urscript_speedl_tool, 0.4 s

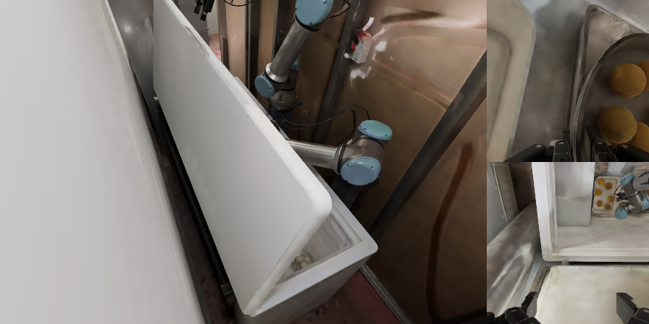R -205 436 1283, -43 88 -19, 41 0 -91, 88. L -70 1414 858, 37 88 -31, 49 -47 -74, 20. Camera 1471, 0 75 66, 100 0 0

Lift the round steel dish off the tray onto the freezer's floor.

speedl(in_tool([0.000, 0.000, 0.000, 0.00, 0.00, 0.00]), a=5) # right
rq_move(0) # right
speedl(in_tool([0.000, 0.001, -0.002, 0.00, -0.02, -0.01]), a=5) # left
rq_move(255) # left
